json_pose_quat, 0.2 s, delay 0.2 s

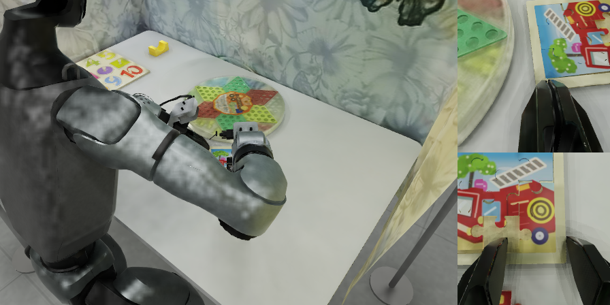R 266 -147 16, 44 36 -82, 64 -77 0, 45. L 274 -22 13, 46 -69 -56, -84 -55 -1, 0. Camera -156 -451 579, 55 46 -70, 64 -77 0
{"right": {"position": [0.266, -0.147, 0.016], "rotation": [0.100, -0.898, -0.324, -0.280], "gripper": 0.045}, "left": {"position": [0.274, -0.022, 0.013], "rotation": [0.219, 0.777, -0.422, 0.412], "gripper": 0.000}}

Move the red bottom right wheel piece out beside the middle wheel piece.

{"right": {"position": [0.258, -0.140, 0.012], "rotation": [0.101, -0.900, -0.326, -0.272], "gripper": 0.044}, "left": {"position": [0.271, -0.018, 0.007], "rotation": [0.220, 0.787, -0.419, 0.396]}}
